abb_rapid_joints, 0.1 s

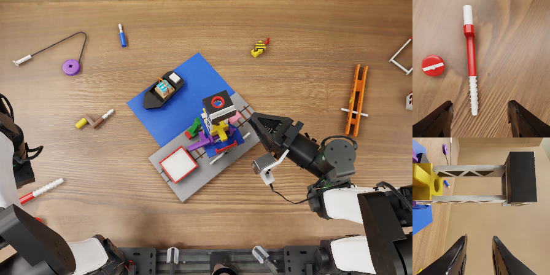R joints 9 89 10 80 -44 -88, 295 -80 187, 60 80 1, 0 -2 100, 24. L joints 33 87 63 -61 -26 -82, 190 459 140, -16 40 -90, 90 43 3, 48. Camera 29 21 890, 31 1 -95, -1 -100 -1
T_ROB_R: MoveAbsJ [9.5,88.6,10.3,79.7,-43.8,-88.3], vmax, fine, tool0;
T_ROB_R: g_MoveTo 23.6;
T_ROB_L: MoveAbsJ [32.7,87.1,62.9,-61.3,-25.7,-81.9], vmax, fine, tool0;
T_ROB_L: g_MoveTo 47.9;

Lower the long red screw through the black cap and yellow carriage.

T_ROB_R: g_MoveTo 23.4;
T_ROB_L: MoveAbsJ [31.3,91.8,56.4,-53.0,-33.4,-85.1], vmax, fine, tool0;
T_ROB_L: g_MoveTo 42.7;
